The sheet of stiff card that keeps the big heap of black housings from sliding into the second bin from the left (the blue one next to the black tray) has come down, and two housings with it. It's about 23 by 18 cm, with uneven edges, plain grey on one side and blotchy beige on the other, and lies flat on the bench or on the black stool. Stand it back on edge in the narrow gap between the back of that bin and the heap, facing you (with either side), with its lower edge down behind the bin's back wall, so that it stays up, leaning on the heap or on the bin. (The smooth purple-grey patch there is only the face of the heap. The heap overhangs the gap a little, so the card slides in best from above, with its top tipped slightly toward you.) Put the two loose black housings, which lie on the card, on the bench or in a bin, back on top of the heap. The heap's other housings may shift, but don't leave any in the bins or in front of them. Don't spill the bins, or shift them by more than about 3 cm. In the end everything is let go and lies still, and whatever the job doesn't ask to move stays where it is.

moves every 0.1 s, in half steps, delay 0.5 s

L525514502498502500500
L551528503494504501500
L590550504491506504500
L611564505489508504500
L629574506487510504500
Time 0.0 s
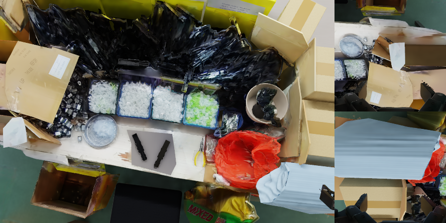C576 R628726249504589546401500510087 L364724281506588548401501511088

L631574505487510504500
L633574505487510504500
L633576505487510504500
L633576507485510505500
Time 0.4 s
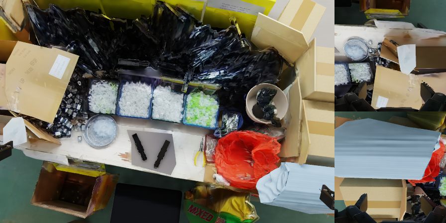C576 R628726249504589546401500510087 L378732282506590544401500514088

L633576505485510505500
L633574505487510504500
L635574505487510504500
L635574506487510504500
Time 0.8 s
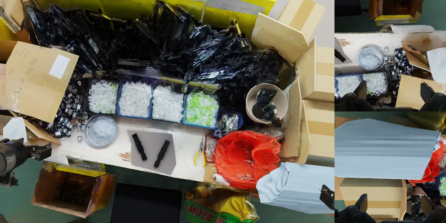C576 R628726249504589546401500510087 L402745283507593535402499521088

L635574506487510504500
L633574505487510504500
L635574505487510504500
L635574505487510504500
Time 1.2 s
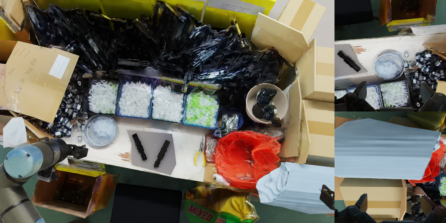C576 R628726249504589546401500510087 L427759284505596526404498527088

L635574505487510504500
L633574505485510505500
L633574505485510505500
L631574505487510504500
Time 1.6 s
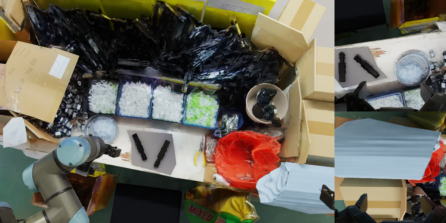C576 R628726249504589546401500510087 L451773285504598517406498533088

L627572504487510504500
L604560504488508502500
L584548501490506502500
L543526501
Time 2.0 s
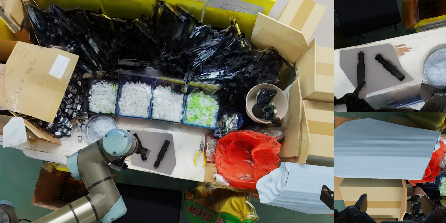C576 R628726249504589546401500510087 L476786286502600508408499540088

L518512499
hold
hold
hold
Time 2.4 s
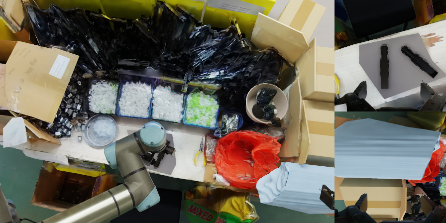C576 R628726249504589546401500510087 L496798287500600501410500544088

hold
L499528494500498500477
L498558486500496500477
L497592482500496500460
L497602482500496500472
L498590490500496500479
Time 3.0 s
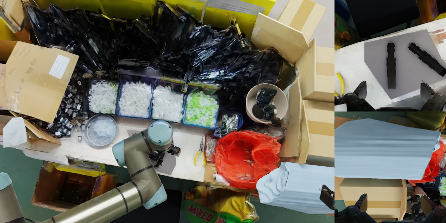C576 R628726249504589546401500510087 L498799287500600500411500545088

L499572494500498502492
L500550498
L500540498
L500520500500500500460
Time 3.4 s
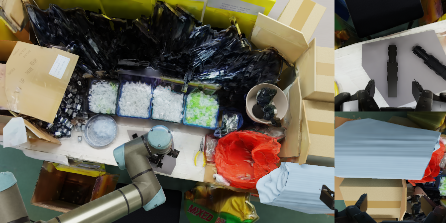C576 R628726249504589546401500510087 L497813285501600500410500543051

L500510500500500500460
L500502500500500500460
L500502500500500500473
L500502500500500500476
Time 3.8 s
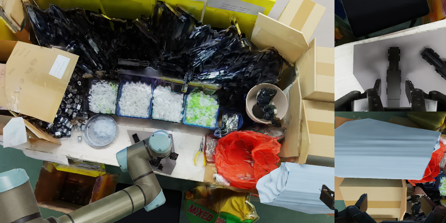C576 R628726249504589546401500510087 L497823284500600500409500542043

L500502500500500500476
L498502500500500500476
hold
L498470502
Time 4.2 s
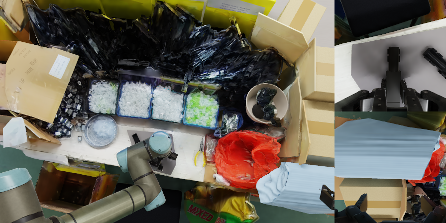C576 R628726249504589546401500510087 L497824284500600500409500542024

L499440504500502502490
L503406526506512501490
L504398546511522502490
L506394582519538505490
L506396604524550508490
L507398621528558509490
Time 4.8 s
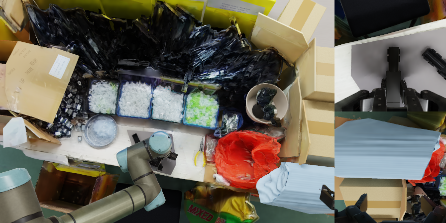C576 R628726249504589546401500510087 L497820284499600500409500542024

L507400619528558511490
L507404619528556511490
L507402619528556509490
L507404621526558510490
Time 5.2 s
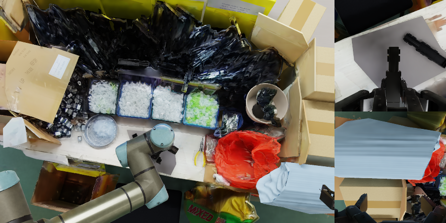C576 R628726249504589546401500510087 L498802297497599511421492560024

L507402621526558510490
L508410627526556512490
L509416628526554510490
L512430636526552510490
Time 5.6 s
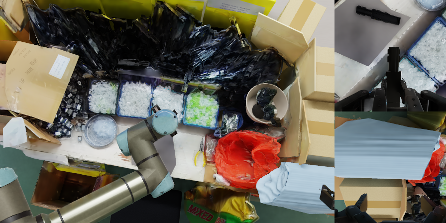C576 R628726249504589546401500510087 L500784318498596529449474582024

L513440640524550508490
L514458646522546508490
L514468648519542507490
L514482648519538507490
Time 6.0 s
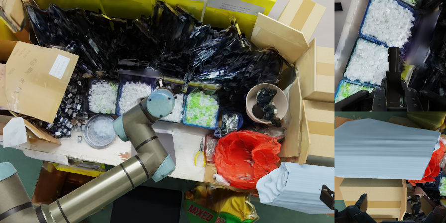C576 R628726249504589546401500510087 L502767341506590544483457589024

L514486648517536505490
L513500628513530506490
L511510608511524504490
L506526568507514503490
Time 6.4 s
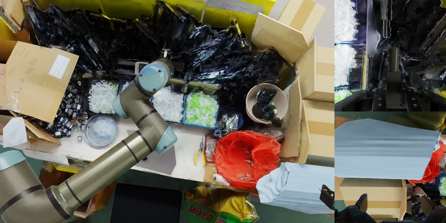C576 R628726249504589546401500510087 L504758368516583553512445582024

L501534542504506501490
L499532516
L499526508
L498516502
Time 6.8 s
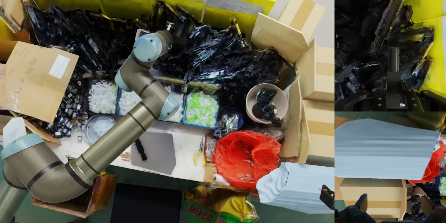C576 R628726249504589546401500510087 L507758393525578557531438572024

L498508500
hold
hold
L498494502
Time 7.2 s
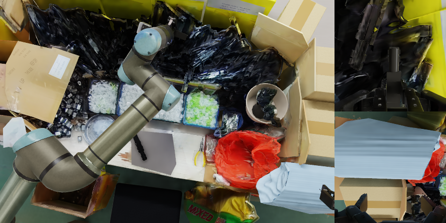C576 R628726249504589546401500510087 L508763397526578557532437570024

L498494502
L498494502
hold
hold
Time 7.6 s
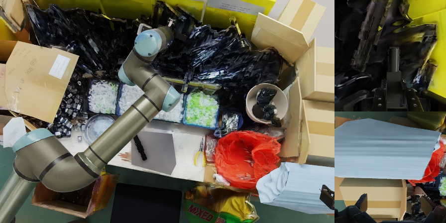C576 R628726249504589546401500510087 L508764397526578557533437571024

hold
hold
hold
hold
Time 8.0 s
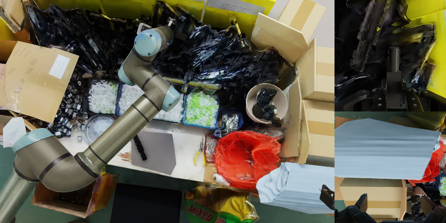C576 R628726249504589546401500510087 L507763397526578557532437571024

L500502500500500500515
L500502500500500500515
L500502500500500500515
L500502500500500500509
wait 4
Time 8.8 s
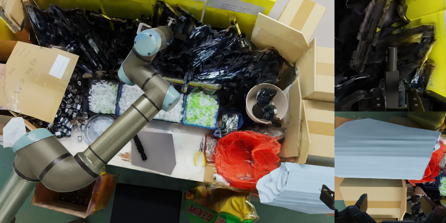C576 R628726249504589546401500510087 L507763397526578558532437570039

L492474479
L482448458
L475440419495508505500
L479452392490516510500
L480488363482526515500
L484508351481530520500
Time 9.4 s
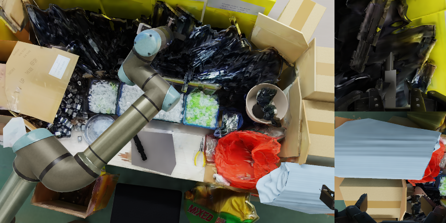C576 R628726249504589546401500510087 L507764397526578557532437571039

L482528343480532522506
L482528343480532522506
L475538348479530520508
L472544353479530520500
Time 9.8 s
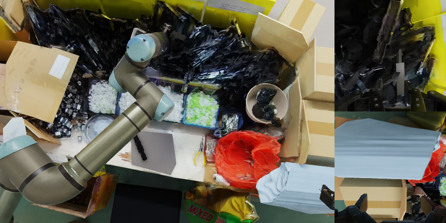C576 R628726249504589546401500510087 L502756379526582550542443571039

L463556358481528518500
L459562363483526517500
L454570368484524515500
L455572370484524515500
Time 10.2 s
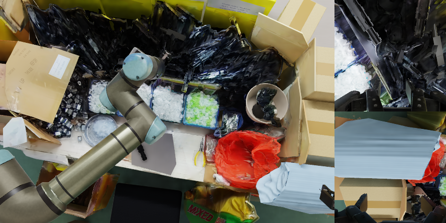C576 R628726249504589546401500510087 L498763350522592534563461567045

L451574371484524515506
L451574373485524517506
L453572374484524515507
L454572376484524515500
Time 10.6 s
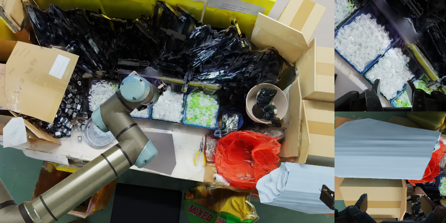C576 R628726249504589546401500510087 L490775325515597519577476559047

L461560395486520513500
L469548416490516510500
L486524454495508505500
L496506478
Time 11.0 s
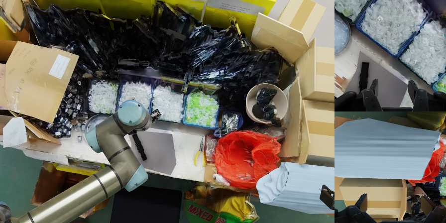C576 R628726249504589546401500510087 L481790302506600508587491549053

L504496497
L502496500
hold
hold
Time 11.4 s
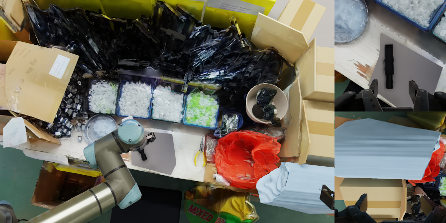C576 R628726249504589546401500510087 L474800286500600500592500540054

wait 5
L494528509500498500495
L489556520500496500495
L483592527498494500489
L484606527498494500494
L487596519498496500494
L494576509
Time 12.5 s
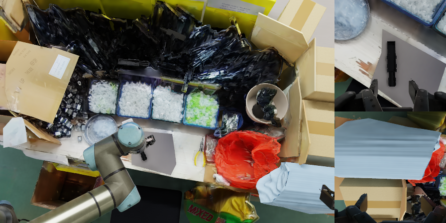C576 R628726249504589546401500510087 L475799286500600500592500539054

L496552501
L496544499
L496524501500498502460
L496514501500500502460
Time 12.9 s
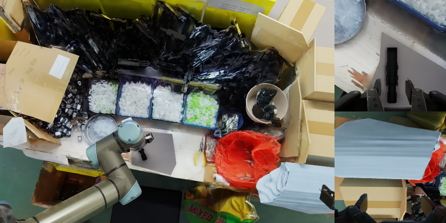C576 R628726249504589546401500510087 L472816291501600500591500542043

L496504501500500502460
L498504498500500500473
L498504498500500500476
L500504498500500500476
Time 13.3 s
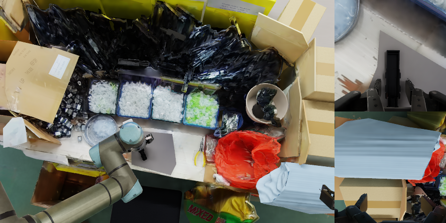C576 R628726249504589546401500510087 L472824291500600500590500543043

L498504498498500500476
L498504498
L498504498
L498504500
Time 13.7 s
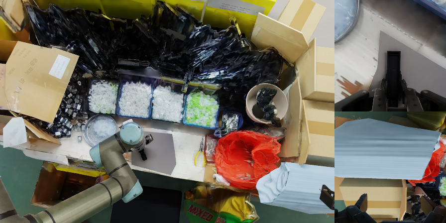C576 R628726249504589546401500510087 L472824291500600500590500543024

L498504500
L498504500
L498504500
L498504500
